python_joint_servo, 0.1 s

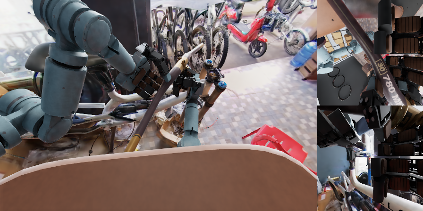R joints 112 -107 25 68 -78 -81 -1, 464 -97 1288, 34 92 18, -88 25 40, 0, tips -66 -89 87, -67 -94 99, -41 -93 88, -14 -81 61, 5 -92 53. L joints -152 -115 -64 79 -4 -114 95, 373 -64 1326, -55 -81 -22, 25 9 -96, 28, tips -73 80 103, -76 124 112, -47 121 105, -12 82 60, 8 92 53. Torso joints 371. Base. Head -5 55. Camera 58 -7 1669, 56 -5 -83, -9 -100 0
right.servo_j([1.947, -1.866, 0.439, 1.191, -1.353, -1.417, -0.010])
right.gripper.move(0.000)
right.move_thumb(-0.066, -0.089, 0.087)
right.move_index(-0.067, -0.094, 0.099)
right.move_middle(-0.041, -0.093, 0.088)
right.move_ring(-0.014, -0.081, 0.061)
right.move_little(0.005, -0.092, 0.053)
left.servo_j([-2.654, -2.016, -1.115, 1.380, -0.070, -1.982, 1.663])
left.gripper.move(0.028)
left.move_thumb(-0.073, 0.080, 0.103)
left.move_index(-0.076, 0.124, 0.112)
left.move_middle(-0.047, 0.121, 0.105)
left.move_ring(-0.012, 0.082, 0.060)
left.move_little(0.008, 0.092, 0.053)
torso.move(0.371)
base.move(0.000, 0.000, 0.000)
head.move(-0.089, 0.961)

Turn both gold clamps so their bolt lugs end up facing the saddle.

right.servo_j([1.971, -1.858, 0.432, 1.167, -1.377, -1.413, 0.012])
right.move_thumb(-0.067, -0.089, 0.087)
right.move_index(-0.067, -0.094, 0.100)
right.move_middle(-0.041, -0.093, 0.087)
left.servo_j([-2.625, -1.999, -1.090, 1.449, -0.069, -1.968, 1.647])
left.gripper.move(0.000)
head.move(-0.088, 0.960)
